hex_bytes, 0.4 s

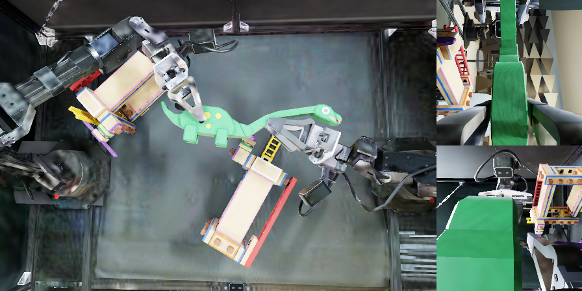R 70 555 94, -93 -1 36, -1 100 1, 46. L -61 542 106, 61 -1 -80, 0 -100 1, 34. Camera 862, -6 99 10, 100 6 0

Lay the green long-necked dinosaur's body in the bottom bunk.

7FF8078778008008003AC800800800800800800FFF
